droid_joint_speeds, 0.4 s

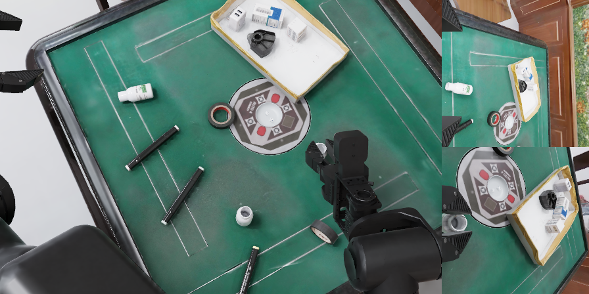R joints -39 -39 43 -110 -55 60 1, 530 -40 79, 45 54 -71, 76 -64 0, 25. L joints 37 25 82 -147 25 66 -73, 265 456 254, 76 -27 -59, -36 -93 -3, 108. Camera 166 -80 968, 24 21 -95, 67 -74 0

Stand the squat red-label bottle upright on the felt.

[0.02, 0.00, 0.02, 0.02, 0.04, -0.05, 0.02, 0.88, 0.00, 0.00, 0.00, 0.00, 0.00, 0.00, 0.00, 0.00]
